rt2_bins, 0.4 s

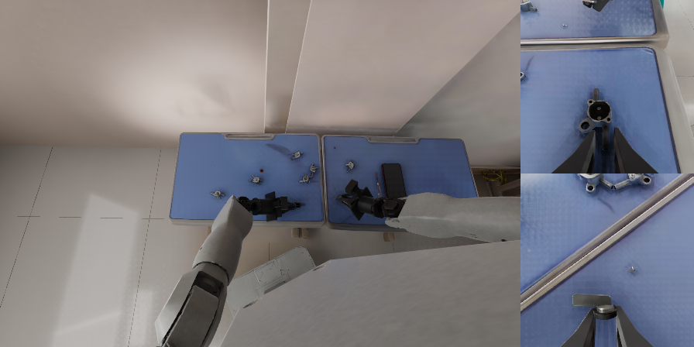R 262 -362 28, 58 28 -77, 41 -91 -2, 16. L 323 -172 6, -30 -84 -45, -92 38 -9, 15. Base. Head -26 70. Camera 180 29 975, 31 -15 -94, -43 -90 0

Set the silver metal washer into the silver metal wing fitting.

0 126 129 129 139 98 177 226 128 128 128 128 128 128 212 128 128 128 128 128
